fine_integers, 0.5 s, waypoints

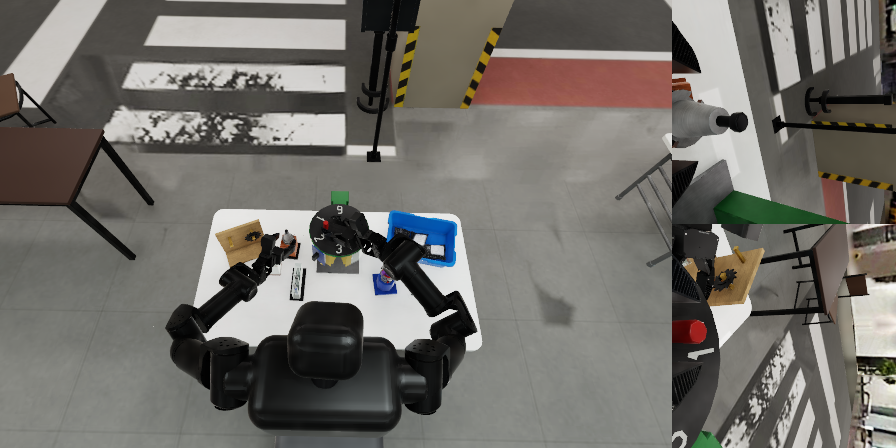R 545 15 354, 53 77 -35, 82 -57 0, 47. L 602 197 135, 85 -32 -43, -35 -94 0, 67. Camera -106 -16 1473, 51 0 -86, 2 -100 1
54502,1460,35398,-19623,-10295,-13645,4725,60200,19654,13548,24584,-4456,15587,6741

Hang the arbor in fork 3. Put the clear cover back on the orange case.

48356,-5033,38134,-20925,-8492,-15394,5430,51814,22454,14322,24473,-2973,17163,8828
